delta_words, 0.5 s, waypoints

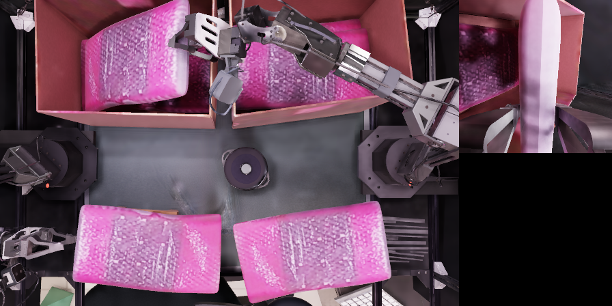R -97 611 221, -83 56 3, -56 -83 1, 32. L -413 801 -212, 100 1 -8, 1 -100 -1, 53. Camera 921, 0 100 2, 100 0 0

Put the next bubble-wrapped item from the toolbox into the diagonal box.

R right 1 up 3 tipaway 0 close 32 L right 0 tipaway 0 open 1
